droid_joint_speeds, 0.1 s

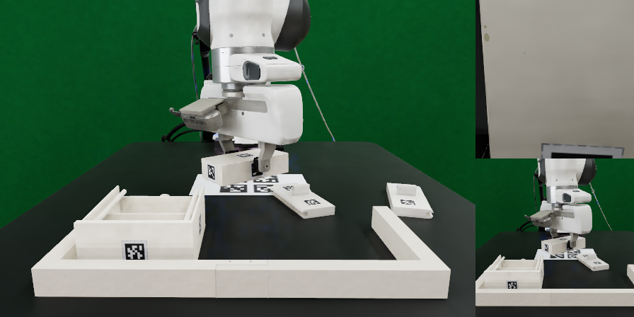R joints -26 18 20 -149 -19 166 -71, 433 -6 80, 1 3 -100, -79 -61 -2, 62. Camera 999 -6 214, -97 -2 -23, -2 100 0

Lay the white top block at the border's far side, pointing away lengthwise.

[0.08, 0.11, 0.16, 0.23, -0.12, -0.13, -0.36, 0.74]
